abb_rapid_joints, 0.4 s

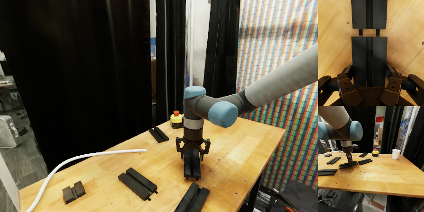R joints -186 -80 121 -131 -90 39, 479 85 38, 0 0 -100, -70 -71 0, 60. Camera 101 493 477, 78 -52 -34, -57 -82 -4
MoveAbsJ [-186.1,-80.0,121.4,-131.4,-89.8,38.7], vmax, fine, tool0;
g_MoveTo 60.0;

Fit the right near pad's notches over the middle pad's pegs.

MoveAbsJ [-186.6,-79.0,121.4,-132.5,-89.8,38.2], vmax, fine, tool0;
g_MoveTo 40.0;
